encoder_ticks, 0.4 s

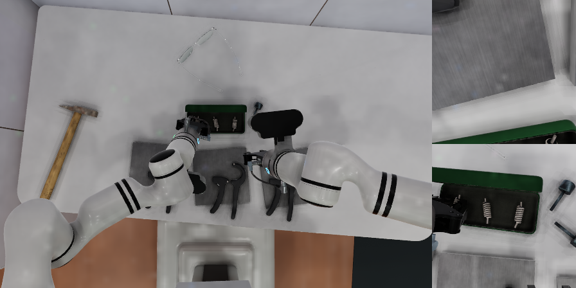R joints 64 80 -155 -95 70 56 70, 321 -104 99, 13 16 -98, 10 -98 -15, 28. L joints -56 -115 140 60 149 56 -61, 416 46 23, 40 -10 -91, 23 97 0, 22. Camera 303 -5 868, 6 0 -100, -2 -100 0
2771,2958,282,970,2842,2681,2849,28,1413,745,3644,2725,3739,2680,1351,22

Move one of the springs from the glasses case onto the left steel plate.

2771,2958,282,970,2842,2681,2849,29,1413,738,3647,2710,3741,2670,1357,0
